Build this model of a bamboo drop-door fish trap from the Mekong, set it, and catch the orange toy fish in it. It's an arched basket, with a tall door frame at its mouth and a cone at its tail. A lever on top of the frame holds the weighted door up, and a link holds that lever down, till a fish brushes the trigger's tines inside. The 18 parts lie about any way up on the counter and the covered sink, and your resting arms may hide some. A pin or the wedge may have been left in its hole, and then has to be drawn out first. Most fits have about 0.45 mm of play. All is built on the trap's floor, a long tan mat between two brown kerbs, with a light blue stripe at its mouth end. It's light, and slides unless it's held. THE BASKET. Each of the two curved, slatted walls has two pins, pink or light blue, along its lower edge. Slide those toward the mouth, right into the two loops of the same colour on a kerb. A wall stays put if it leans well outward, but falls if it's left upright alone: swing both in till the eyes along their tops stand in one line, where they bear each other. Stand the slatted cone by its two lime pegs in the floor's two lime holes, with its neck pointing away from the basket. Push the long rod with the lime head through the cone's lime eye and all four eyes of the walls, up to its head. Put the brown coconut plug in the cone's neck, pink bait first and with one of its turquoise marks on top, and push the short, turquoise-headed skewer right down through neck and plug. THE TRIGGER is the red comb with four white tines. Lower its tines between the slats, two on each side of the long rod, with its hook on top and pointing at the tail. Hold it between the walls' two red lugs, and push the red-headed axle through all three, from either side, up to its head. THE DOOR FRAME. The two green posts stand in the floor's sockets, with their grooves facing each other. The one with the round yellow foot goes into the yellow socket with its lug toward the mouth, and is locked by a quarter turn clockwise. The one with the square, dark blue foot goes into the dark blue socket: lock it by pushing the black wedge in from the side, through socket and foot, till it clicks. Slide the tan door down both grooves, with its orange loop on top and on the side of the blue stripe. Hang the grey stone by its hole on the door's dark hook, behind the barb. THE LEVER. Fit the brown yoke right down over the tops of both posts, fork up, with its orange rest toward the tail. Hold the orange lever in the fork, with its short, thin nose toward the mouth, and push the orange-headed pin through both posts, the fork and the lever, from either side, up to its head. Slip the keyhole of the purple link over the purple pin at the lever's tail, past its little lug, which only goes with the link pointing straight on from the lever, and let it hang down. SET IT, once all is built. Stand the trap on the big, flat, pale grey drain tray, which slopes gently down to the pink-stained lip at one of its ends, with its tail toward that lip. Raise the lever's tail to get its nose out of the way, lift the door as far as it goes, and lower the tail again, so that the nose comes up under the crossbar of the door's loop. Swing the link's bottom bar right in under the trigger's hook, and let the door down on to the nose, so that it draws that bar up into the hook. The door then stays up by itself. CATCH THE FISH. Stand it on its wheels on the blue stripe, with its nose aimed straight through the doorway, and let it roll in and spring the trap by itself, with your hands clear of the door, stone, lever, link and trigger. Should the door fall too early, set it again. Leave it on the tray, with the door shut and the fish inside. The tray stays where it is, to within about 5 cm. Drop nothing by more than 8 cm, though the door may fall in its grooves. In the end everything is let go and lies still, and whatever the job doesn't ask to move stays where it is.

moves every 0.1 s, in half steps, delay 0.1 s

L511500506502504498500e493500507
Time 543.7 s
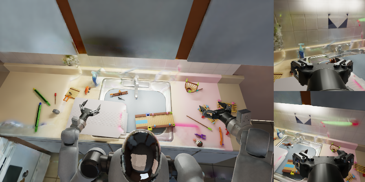C558 R593685353484556581598498520102e568654210 L424759391530526592595503468102e402769236

L541500521505518493500e473500528
L578500536506536487500e448496557
L600502544506548480500e424488584
L606508545508556480500e412472602
L593518537507558484500e406454618
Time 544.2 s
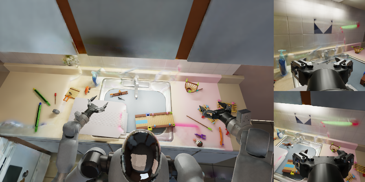C558 R593685353484556581598498520102e568654210 L442757397558516580581496442102e391766249

L563528531504554491500e407432623
L522536528502548498500e413410622
L473542530503540506500e424392614
L424540531505528515500e437378597
L386532530506518521500e453374574
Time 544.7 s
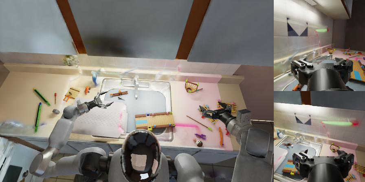C558 R593685353484556581598498520102e568654210 L452761403588509546547498412102e369746277

L366514525509510525500e468380555
L366504521509504525500e478394537
L387496513508500521500e488418523
L424498508505498513500e494452509
L468502502501500506500e499482504
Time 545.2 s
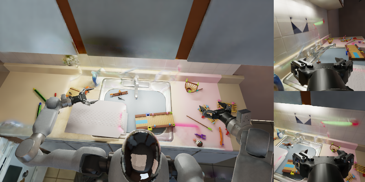C558 R593685353484556581598498520102e568654210 L424762407589522540538513409102e362720289

L494504499
hold
hold
hold
Le500492500
L502500500496498501500e498482502
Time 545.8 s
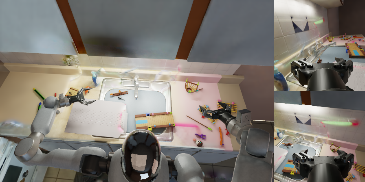C558 R593685353484556581598498520102e568654210 L422762407589523540538514409102e362718289

L502500500494496501500e498468502
L504500497492496501500e499456504
L497506494488494502500e499442504
L486506492484490503500e502434498
L473512489482484503500e504424491
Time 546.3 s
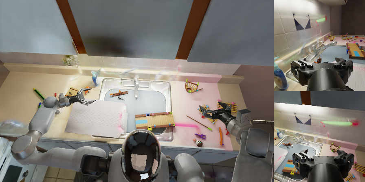C558 R593685353484556581598498520102e568654210 L421762407586527542542508410102e362708289

L454516484480478504500e507418484
L435516478480472504500e512414475
L414516474480466504500e516412466
L393518463480460502500e520414457
L373514455480454502500e525418448
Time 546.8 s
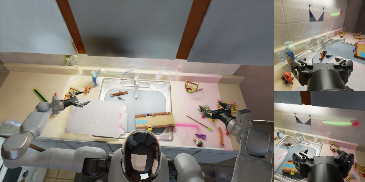C558 R593685353484556581598498520102e568654210 L406765403574537557562495422102e364688284

L361512445482450501500e528424442
L353508434486446501500e531432437
L353510420488446500500e532440435
L359506413489446498500e534450434
L371504410491450498500e533458439
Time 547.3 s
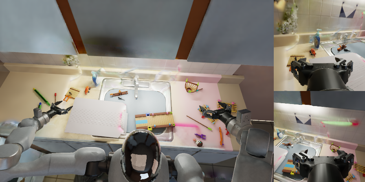C558 R593685353484556581598498520102e568654210 L370767388543545578590487458102e371671270

L389504411493454497500e530468445
L409506419495462497500e526476454
L435504437497470496500e520484466
L460502461497482496500e512490477
L482500481500492498500e506496489
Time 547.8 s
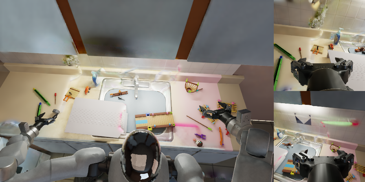C558 R593685353484556581598498520102e568654210 L347768371517548586598484489102e377665259

L492500491
L493500495
L493500495
L493500495
L493498495
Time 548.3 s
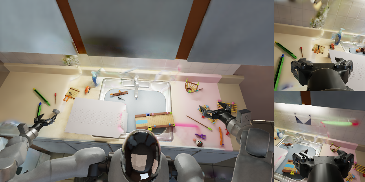C558 R593685353484556581598498520102e568654210 L347768369516548586598483491102e378665258

L495498497
hold
hold
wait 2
L479514496498496502460
L460528491499492504460
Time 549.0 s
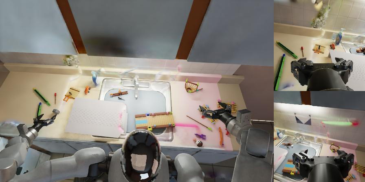C558 R593685353484556581598498520102e568654210 L345768369515548586598484492098e378665258

L445538488499490506460
L439540487497490507464
L451532491497492505476
L451532491499492504486
L445538488499492506500
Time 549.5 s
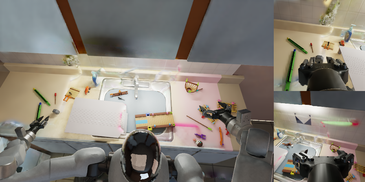C558 R593685353484556581598498520102e568654210 L333776366506550586599488500041e374669261

L441540487499490506500
L439536487499490506500
L439540487497490507500
L441538489497490507500
L445534490499492506500
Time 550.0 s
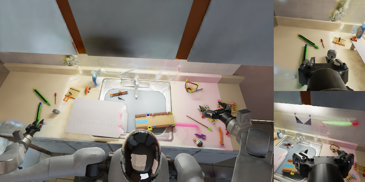C558 R593685353484556581598498520102e568654210 L319786363496551586599493508038e370676265

L451530491499492504500
L457526490499494504500
L466520492499494504500
L481512495
L485510499
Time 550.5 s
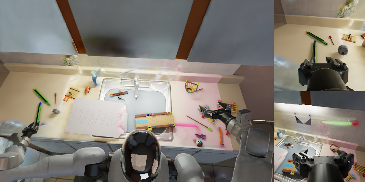C558 R593685353484556581598498520102e568654210 L309792361489551585599497514038e367682268

L485510499
L485512497500498502500e495516495
L485508497e497512493
L487510498500498502500
L487510498
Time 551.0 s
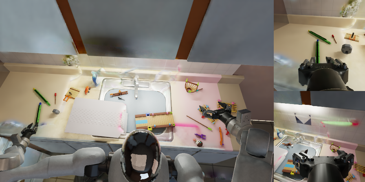C558 R593685353484556581598498520102e568654210 L306795361487551585599498516038e366684268

L487510498498498500500
L492506500
L496502501
hold
hold
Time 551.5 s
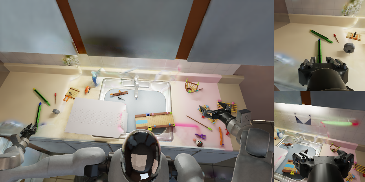C558 R593685353484556581598498520102e568654210 L304796360486551585599498517038e365686269

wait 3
L495512517
L490524534
L489528541500500502500
L488520535
L489516529
L492510520
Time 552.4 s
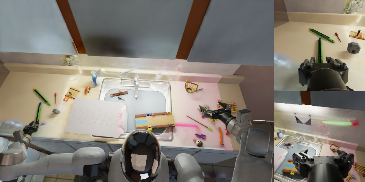C558 R593685353484556581598498520102e568654210 L302802368486552584599499517038e364692274

L493508516
L495506515
L497506517
L497506515
L495502507
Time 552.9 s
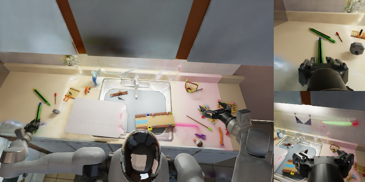C558 R593685353484556581598498520102e568654210 L301804372486552584599499517038e363695276

L498502509
L496504511
L498504513
L497502507
hold
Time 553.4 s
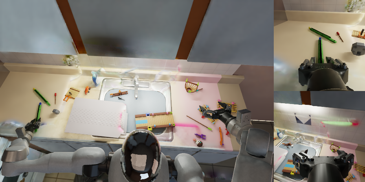C558 R593685353484556581598498520102e568654210 L301805374486552584599499517038e362697278

L500498500502502502462
L500498500502502502462
L500500500500500500473
L500500500500500500482
L502500500500500500482
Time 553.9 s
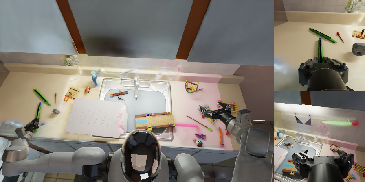C558 R593685353484556581598498520102e569653210 L300805374486551585599499517019e362697278

L502500500500500500482
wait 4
R490510522505496493460 L500484500
R480522545510492488460 L500468500
R468534557510490486460 L500452502500502502490
R466536559510490486467 L507446503
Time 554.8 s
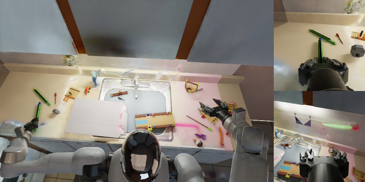C558 R591687359486553584597491522067e571653211 L301801374486552585599500516019e363694276

R468534555508490486479e561494523 L509448502500502502490
R466536555508490486489e570496527 L521448502498508502490
R463532560510488486500 L531446502497512505490
R463538560509488484500 L533440504497512507490
R476528537504492491500 L523462504497508505490
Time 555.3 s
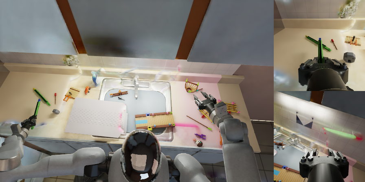C558 R584694374486546588593475528041e584649219 L305788374490553585599503510019e366685269

R476528535504492491500 L533466504497512505490
R475526552510490486500 L547460501493518507490
R466538557509488484500 L553446502494520509490
R475528537504492491500 L538464505497512507490
R475528537504494491500 L542468504495514507490
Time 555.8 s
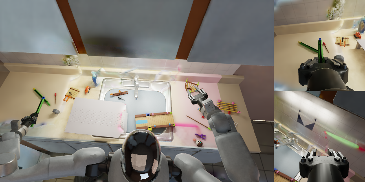C558 R578700385484541590587462532041e592643232 L315777375497556583599510496019e370676264

R475526552510492486500 L551462502494518509490
R468538557508488486500 L554446504494520511490
R477530539504492491500 L541468502495514507490
R479526541506494491500 L542466504495516505490
R475526552510492486500 L551460500493520507490
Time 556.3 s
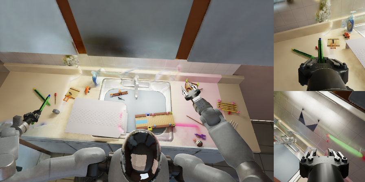C558 R573705397483536592580451534041e597638248 L326768375505560580597517481019e375668261

R470536559510490486500 L554446504494520511490
R479526541506492491500 L539468503495514507490
R479528541504494491500 L544470504495514507490
R476524555510492486500 L551466500492518512490
R469534563511490484500 L560454505492522512490
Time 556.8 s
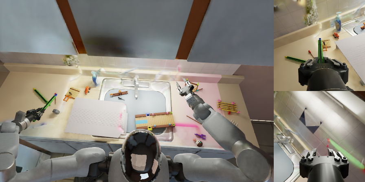C558 R567711409480530593571439534041e599634268 L338759375511565575591524466019e380661260

R481526540506494489500 L541474502495514507490
R480528534506492489500 L543484502496514509490
R476528545512488486500 L559486501490518512490
R474538548510488486500 L568478505490520514490
R476538533510488488500 L570488505490520514490
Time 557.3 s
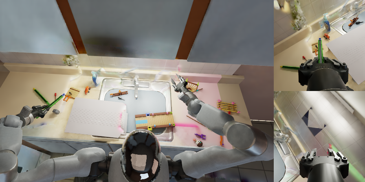C558 R561717420475524594560428534041e598634289 L351752375516571568581530450019e386653259

R475538521514484487500 L574498502490522514490
R478540514512486488500 L572500503490520514490
R482544501510486490500 L570500503491518516490
R478542490512480490500 L574502504489520516490
R485544487511482492500 L574504502488520514490
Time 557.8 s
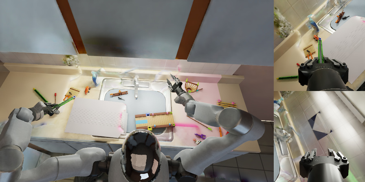C558 R554726423464515592546417532041e598639305 L368751376516579559567535434019e393646261

R490542488511484492500 L572502503490520514490
R485542485513482491500e534544540 L574500502489520516490
R487540486513484491500e537546536 L570502503489518516490
R490540488513484493500 L572502503491520516490
R483540485513480491500 L573502500489520516490
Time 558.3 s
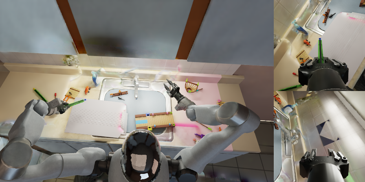C558 R549735419449508586534410528041e603648315 L385752377514586548549536421019e400639265

R488540488513482491500 L569502501490520514490
R488538488513484491500 L569502501490520514490
R485542487513482491500 L571504501489520516490
R485538487513482491500 L569502501489520516490
R488538488513484491500 L569502499489520516490
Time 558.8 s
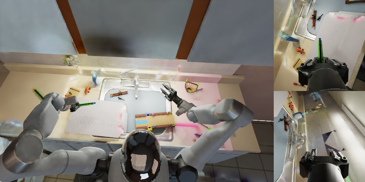C558 R543744414435503576522405522041e607658324 L402752377509592539529535411019e408633271

R483540487515482491500 L571502501491520518490
R483540487513482491500 L569502501493520516490
R486540488513482491500e524548518 L569502501493520516490
R483538487515482491500e529550513 L572502503493522516490
R488536490515484491500 L569502501495522515490
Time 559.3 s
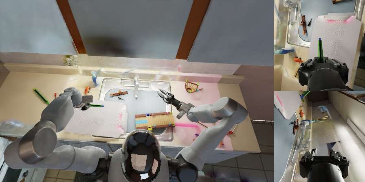C558 R538754410423500564510401513041e610668331 L419752378501595531508531405019e418629278

R485536487515482491500 L567502499495520515490
R483538487515480491500e515546513 L571502501493522518490e515496528
R481538487513482491500e520546508 L567502501495522517490e504500530
R488534492513486493500 L570500505495522515490
R486534488513484491500 L572500503495522517490
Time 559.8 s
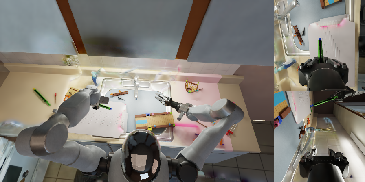C558 R534763405413499550502400501041e614679335 L436752378492596527485526405019e425626285

R486534488513484491500 L566500506495520515490e513500538
R484528491511486492500e515534503 L566500504495520515490e500504545
R486526490509486494500e522534496 L574498506495522515490
R493518495507490497500 L571498507497522515490
R498512498504496497500 L569498507497520515490e525504546
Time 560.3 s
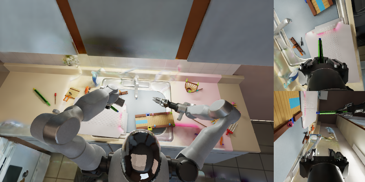C558 R530770402407501538495400491041e615686337 L453752378483595525464517408019e432626295

L570498505495520517490e521508555
Re520512486 L573498507494520513490
Re525516483 L571500507496522513490
L573502509499526515490e535510544
L566502506498522513490e518514550
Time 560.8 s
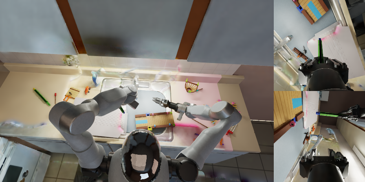C558 R530771402407501537495401490041e617688336 L470752379474593526445507417019e442626305

L568506503500522508490
L573506507501528508490
Re518512486 L560506503501524506490e511514537
Re520514486 L558508505503526504490e496518544
L568516503502530502490
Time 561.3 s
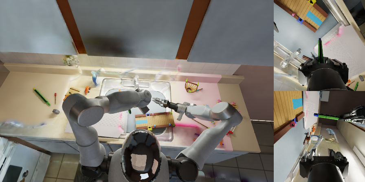C558 R530771402407502537495401490041e618689335 L485754380472590532428502431019e448629314

L555512500502524502490
L553512500502524502490e505516536
L564514504503530504490e503522546
L553514498500524502490
L555510500502524502490
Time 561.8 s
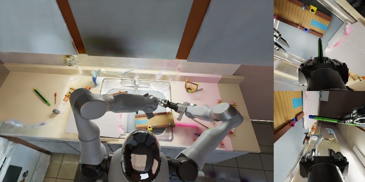C558 R530771402407501537495401490041e619690334 L500757381479589541413502451019e450633322

Re511508492 L564512502505530503490e513520534
Re511510492 L553512500502524502490e502526544
L542512498500518500490
L541508502502518502490
L541508500500518502490e505524536
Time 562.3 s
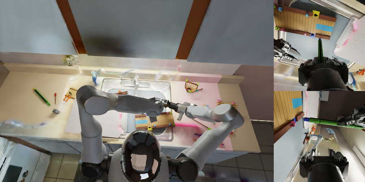C558 R530771402407501537495401490041e621691333 L512759382486587547405501470019e453637329

L533506502500514502490e490530545
L520506500500508498490
L518504499500506500490
L516502501500506500490e491524530
L518502501500508500490e487532539
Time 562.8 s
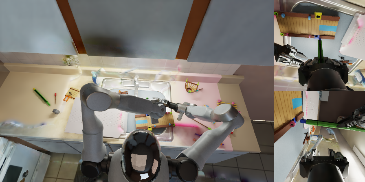C558 R530771402407501537495401490041e621691333 L518761382490586549402499481019e453641335

L516504499500506498490
L516504499500506500490
L515504501500506500490e495524527
L515502501e490530532
L508502499
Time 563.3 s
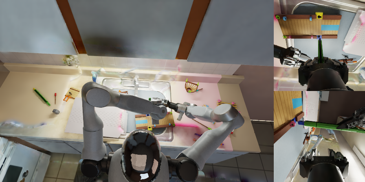C558 R530771402407501537495401490041e621691333 L522762382492586550401499487019e452647341

L504498499
L500498502
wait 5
L501500496500502500490
L502500489
L502506491
L501512496e498522521
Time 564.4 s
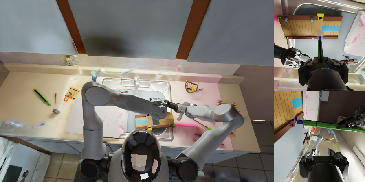C558 R530771402407501537495401490041e621691333 L523762382493586550401500487019e451649343

L500510498e493526526
L499514494
L502512498
L500516498
L500516498
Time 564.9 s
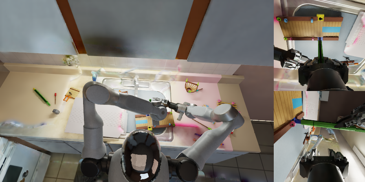C558 R530771402407501537495401490041e621691333 L523764381493586550401500487019e450653347

L500516498e501520518
L500516498e500524520
L499516496
L502514498
L500516498
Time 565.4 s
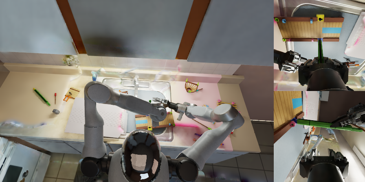C558 R530771402407501537495401490041e621691333 L522768381493586550401499487019e450656350

L502514498
L502514498
L502516498e501520514
L500514498e499522516
L499510496
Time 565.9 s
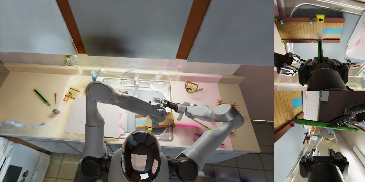C558 R530771402407501537495401490041e621691333 L523771381493586550401499487019e451658351

L501506496
L501504496
L501504496
L501504496
L501504496
L499504496
L499504496
L501504496
L502504498
L502504498
L500500498
L500498500
hold
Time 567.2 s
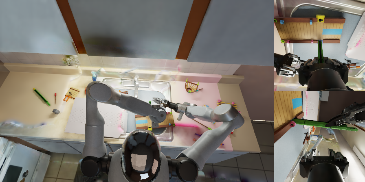C558 R530771402407501537495401490041e621691333 L523771381493586550401499487019e451660352

hold
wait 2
L500500500500500500520
L500500500502500500520
L500500500502500500517
L500500500500502502506
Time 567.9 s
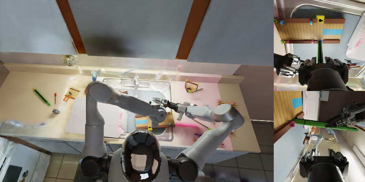C558 R530771402407501537495401490041e621691333 L523772381493586550401500487034e451660352

hold
hold
hold
R503498493507494497489 L501486494
R505494485513488491489 L501472485
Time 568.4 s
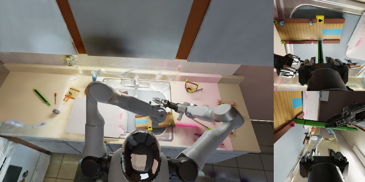C558 R530771401407501536494401489039e621690333 L523771381493586550401499488037e451659352

R511490482518484486492 L504462477500504498500
R510486478521480484500 L501462471498510500500
R512486475523478483500 L497470472496518501500
R512486475525476483500 L493480475494526501500
R512486475527476483500e503478485 L490494480493532503500
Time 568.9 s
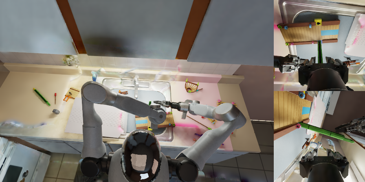C558 R532770394402509520486405472030e620686331 L522763376497587549400498497037e445655349

R511486473527476481500e507478482 L490502480493538503500e445494488
R514482475525478483500 L488506482492538501492e441500489
R514482477525478483500 L484506483493538503492
R513486473525476483500 L484508483491538504494
R511484473525474483500 L486508482491538504500
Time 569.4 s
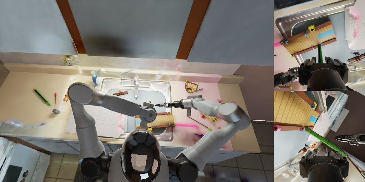C558 R535768386403522501480417448030e621679328 L520763372510590543405497530031e431656347

R511484473525476481500 L485508485491536504500
R511486473527476481500e500466478 L486510482491538504500
R507488470525476481500e499468476 L486510482490538502500
R503488473525476483500 L486510482490536502500
R497498472525478481500 L484508483490536502500e461512489
